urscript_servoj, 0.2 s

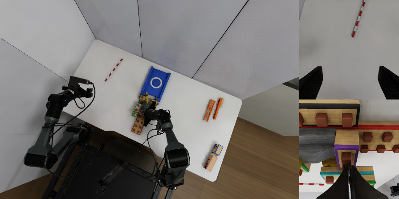R joints 33 112 -65 44 38 89, 278 2 82, -3 53 -85, -100 -4 0, 0. L joints 15 57 -44 -7 49 10, 248 364 236, 52 9 -85, 15 -99 -1, 76. Camera 153 -96 1151, 20 10 -97, 42 -91 0
servoj([0.5726, 1.9548, -1.1307, 0.7692, 0.6622, 1.5508]) # right
rq_move(255) # right
servoj([0.2661, 0.9918, -0.7684, -0.1135, 0.8518, 0.1729]) # left
rq_move(60) # left

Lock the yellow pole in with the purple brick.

servoj([0.5652, 1.9670, -1.1385, 0.7703, 0.6630, 1.5413]) # right
rq_move(58) # left
